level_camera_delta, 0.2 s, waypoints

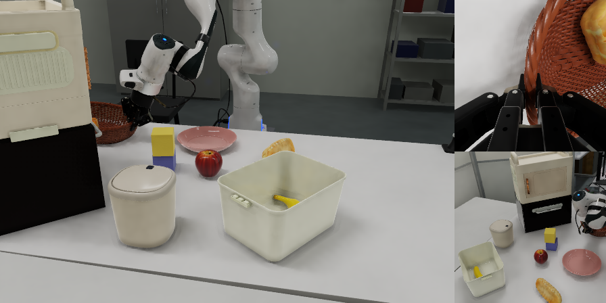R -329 490 1304, -41 88 23, -78 -47 40, 13. Camera 542, 0 41 91, 100 0 0

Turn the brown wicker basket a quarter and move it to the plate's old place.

R496499501498500500532
